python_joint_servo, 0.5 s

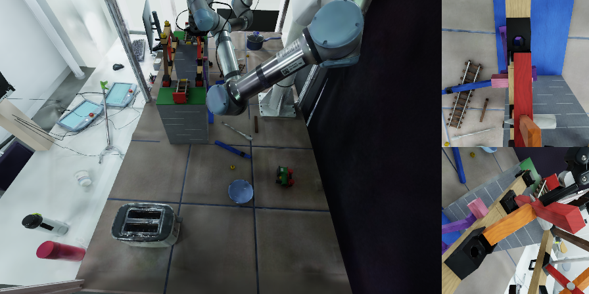R joints 59 -51 91 -25 129 -47, 612 -84 440, 31 81 -50, 46 33 82, 26. L joints -57 -153 -96 -84 -140 200, 555 -9 480, 5 -45 -89, 100 6 2, 20. Camera 384 1118 1019, 2 -57 -82, -100 -5 1
right.servo_j([1.026, -0.893, 1.595, -0.438, 2.252, -0.819])
right.gripper.move(0.026)
left.servo_j([-0.999, -2.676, -1.675, -1.464, -2.438, 3.486])
left.gripper.move(0.020)

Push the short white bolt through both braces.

left.servo_j([-0.989, -2.665, -1.673, -1.474, -2.432, 3.480])
left.gripper.move(0.000)
